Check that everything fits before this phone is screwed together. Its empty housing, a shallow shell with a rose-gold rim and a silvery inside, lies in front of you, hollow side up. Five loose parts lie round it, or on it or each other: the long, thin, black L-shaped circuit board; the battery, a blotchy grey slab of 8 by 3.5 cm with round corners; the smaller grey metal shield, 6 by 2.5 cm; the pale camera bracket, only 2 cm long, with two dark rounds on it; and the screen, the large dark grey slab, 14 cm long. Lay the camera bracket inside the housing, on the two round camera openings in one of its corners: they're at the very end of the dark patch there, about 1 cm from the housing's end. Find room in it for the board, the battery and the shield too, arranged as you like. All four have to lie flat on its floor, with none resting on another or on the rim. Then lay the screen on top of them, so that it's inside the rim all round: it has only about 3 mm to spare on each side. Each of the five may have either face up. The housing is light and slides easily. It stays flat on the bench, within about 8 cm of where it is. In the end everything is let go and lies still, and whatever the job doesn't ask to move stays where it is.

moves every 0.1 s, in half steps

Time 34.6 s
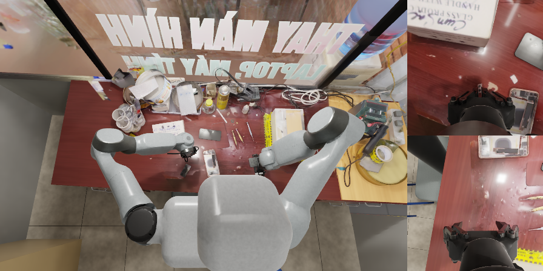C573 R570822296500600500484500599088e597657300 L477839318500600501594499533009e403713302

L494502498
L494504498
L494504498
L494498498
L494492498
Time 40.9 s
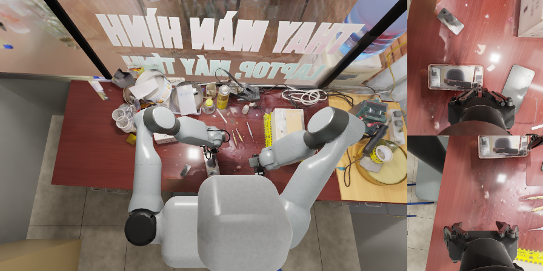C573 R570822296500600500484500599088e597657300 L511834325500600500479500598009e452690319

L501518490
L498518496
L496516502
L498514502e492520500
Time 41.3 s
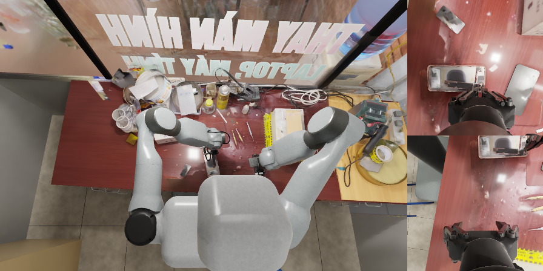C573 R570822296500600500484500599088e597657300 L512836324500600500480500598009e452693319

L500510502e492518500
L500508502
L500504506
L500504506
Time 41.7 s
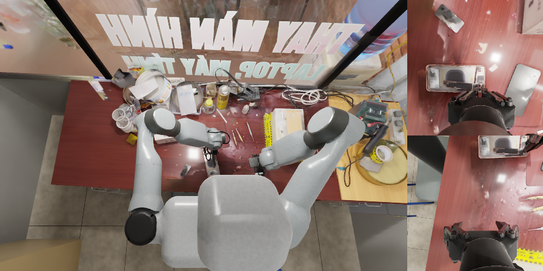C573 R570822296500600500484500599088e597657300 L512837324500600500480500598009e452695319

L500504504500500500504
hold
hold
hold
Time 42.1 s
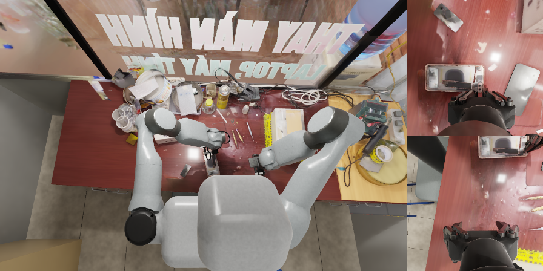C573 R570822296500600500484500599088e597657300 L512838325500600500480500598012e452694319

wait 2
L498494500
L498488500
L498480500
L500474500
L483478485500516500540
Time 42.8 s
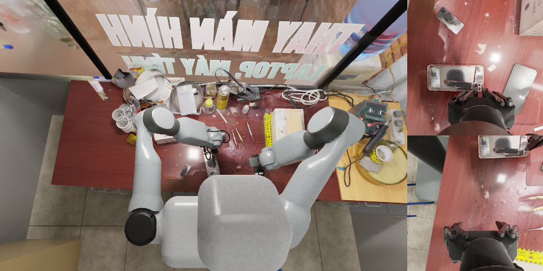C573 R570822296500600500484500599088e597657300 L511834325500600500482500598018e450692319

L462482468500532500540
L443492451498534502540
L439496449498528502540
L443500451498524500535e462488496
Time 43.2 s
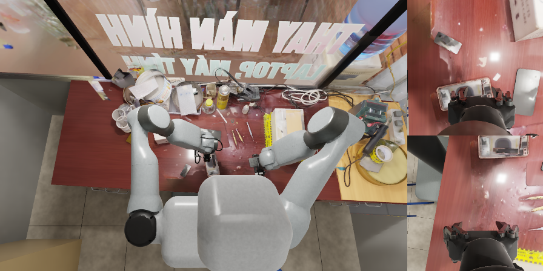C573 R570822296500600500484500599088e597657300 L501833317500600500505500600073e447685319

L445498451500524500522e458492496
L445498447498526500508
L447498449498526500500
L443498453500524500500
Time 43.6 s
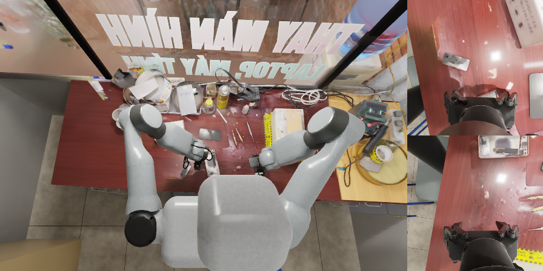C573 R570822296500600500484500599088e597657300 L490833308500600500523500597087e441683318

L443498451500524500500e464494494
L447498453498522502500e462498494
L466500468498514502500
L474500473498512500500
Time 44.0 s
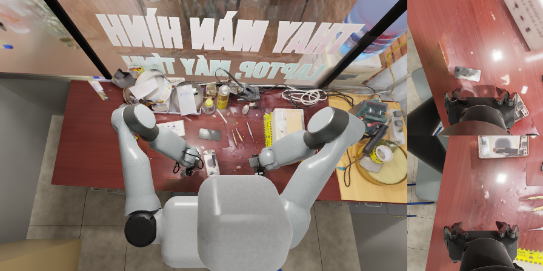C573 R570822296500600500484500599088e597657300 L482833301500600500537500593087e435682317

L475498477500512500500
L473498478500510500500e478500495
L481498481500510500500e474502496
L483500483498506500500
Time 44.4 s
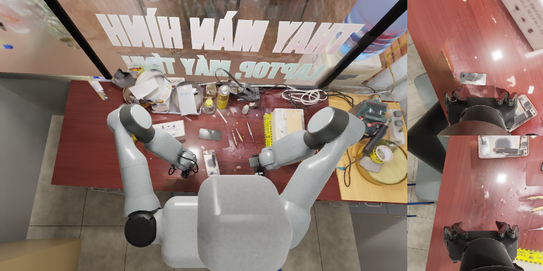C573 R570822296500600500484500599088e597657300 L477833297500600500544500590087e433682316

L487500483498506500500
L485498487
L487498489500504500500
L489498491500506500500
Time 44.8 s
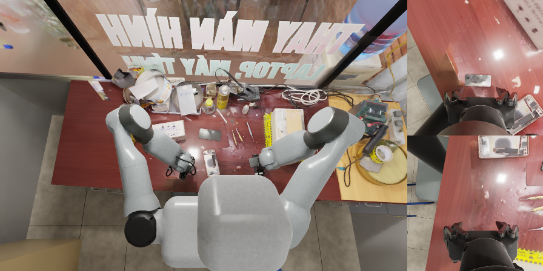C573 R570822296500600500484500599088e597657300 L474833295500600500547500588087e432681316

L491498490e484502497
L496498494e484504497
L500500496
hold
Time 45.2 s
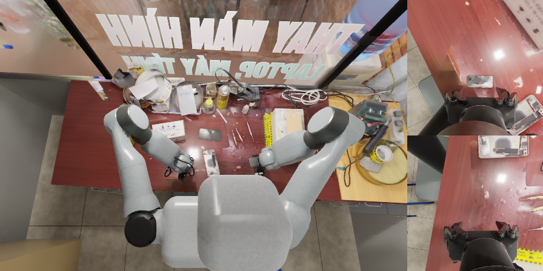C573 R570822296500600500484500599088e597657300 L473833294499600500548500588087e430682316

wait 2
L494506502500502498500
L486514507
L480520507
L486520507
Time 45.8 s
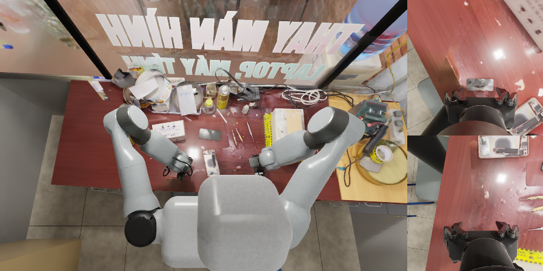C573 R570822296500600500484500599088e597657300 L471835295500600500549500587087e429683316

L492520504
L496520504
L498516502e490520499
L500510502e488516499
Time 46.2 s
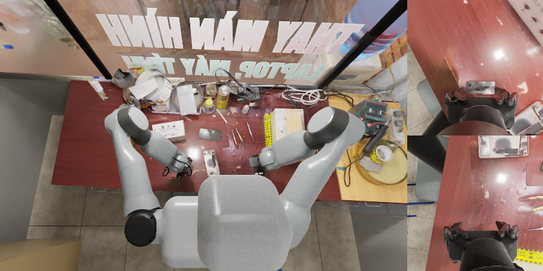C573 R570822296500600500484500599088e597657300 L471839295500600500549500587087e429686316

L500504502500500500483
L500502504500502500483
L500500502500500500487
L498500500500500500495
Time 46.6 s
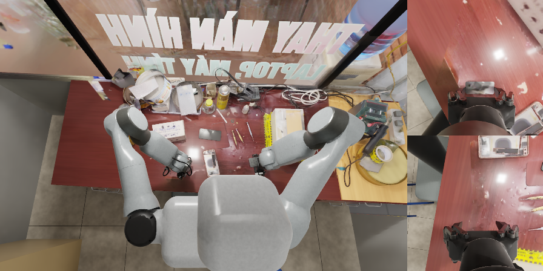C573 R570822296500600500484500599088e597657300 L471839296500600500549500587076e428687316

L498500500500500500495
L498500500500500500495
L498494500500500500505
L500490500
L500482500
L500476500
L521474509500484502500
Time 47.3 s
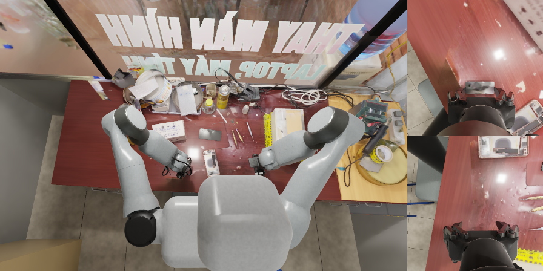C573 R570822296500600500484500599088e597657300 L471835296499600499547501588076e427685315

L543476514500466500500
L567486520502464498500
L571496522502468498500
L561498520502478498500e537512512
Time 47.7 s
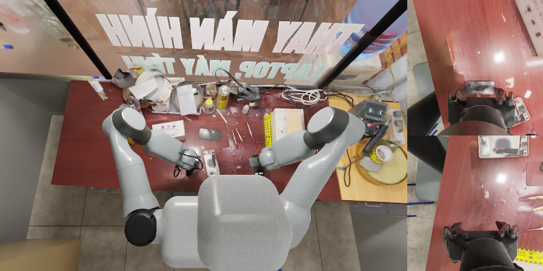C573 R570822296500600500484500599088e597657300 L483833299500600500525500597076e427689315

L559500521500476500500e549504513
L564500528500472500500
L558500527502476498500
L555500523502476500500e541510508
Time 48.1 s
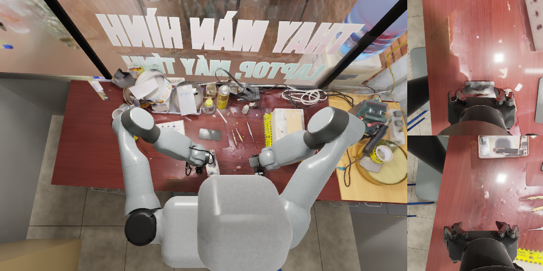C573 R570822296500600500484500599088e597657300 L494833302500600499507501600076e433692317

L559500519500474500500e553504509
L559498523502478498500
L531498516502488500500
L525500511500490500500e528496504
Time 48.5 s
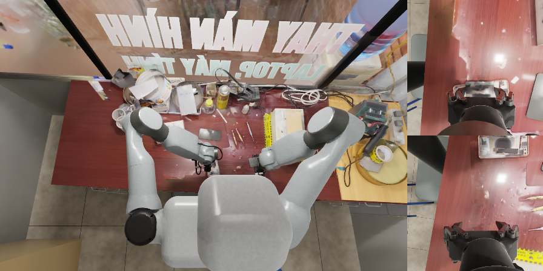C573 R570822296500600500484500599088e597657300 L503833305500600499493501600076e441693319

L527500510500488500500e534494504
L527498516502488500500
L523498513502490500500
L519500509502492500500
